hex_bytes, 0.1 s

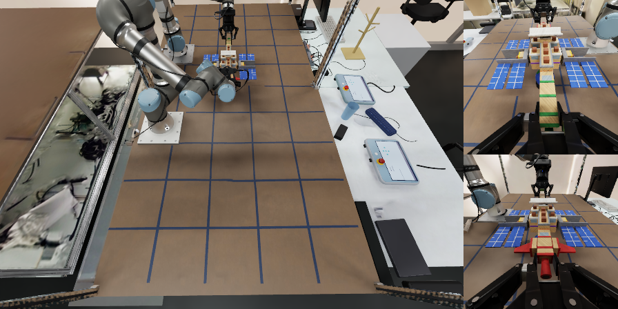R -26 773 915, 0 51 86, 100 -1 1, 31. L -28 781 1306, 1 70 -71, -100 1 0, 32. Camera 991, -1 87 49, 100 1 0

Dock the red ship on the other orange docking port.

800800800800800800FF38008008008008008005D7
